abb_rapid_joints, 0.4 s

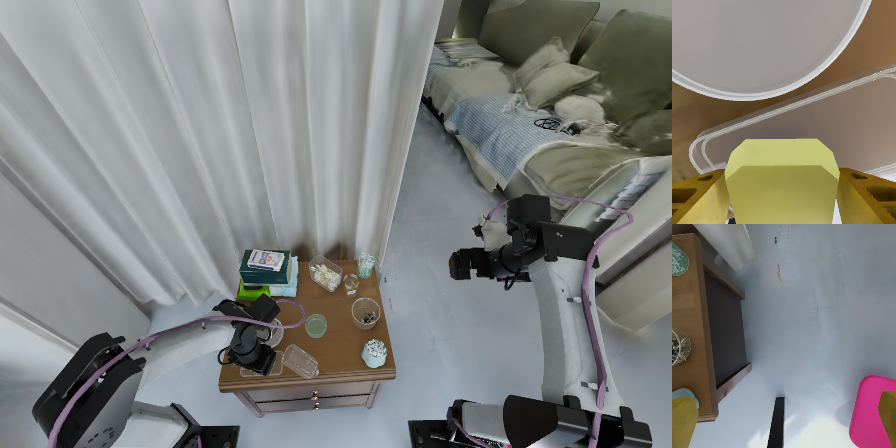R joints -13 78 97 -84 -5 -10, 276 -357 293, 43 0 -90, -2 -100 -1, 94. L joints -35 84 42 -49 0 -16, 173 186 23, -1 0 -100, -33 -94 0, 53. Camera -89 -11 822, 70 -3 -71, -2 -100 2
T_ROB_R: MoveAbsJ [-12.6,78.0,96.7,-83.5,-5.1,-10.3], vmax, fine, tool0;
T_ROB_R: g_MoveTo 94.4;
T_ROB_L: MoveAbsJ [-34.9,83.9,42.4,-49.0,0.3,-16.0], vmax, fine, tool0;
T_ROB_L: g_MoveTo 52.7;

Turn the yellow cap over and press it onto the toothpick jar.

T_ROB_R: MoveAbsJ [-11.7,78.8,95.8,-83.5,-9.2,-9.1], vmax, fine, tool0;
T_ROB_L: MoveAbsJ [-35.6,80.7,45.7,-53.3,0.1,-16.6], vmax, fine, tool0;
T_ROB_L: g_MoveTo 40.7;
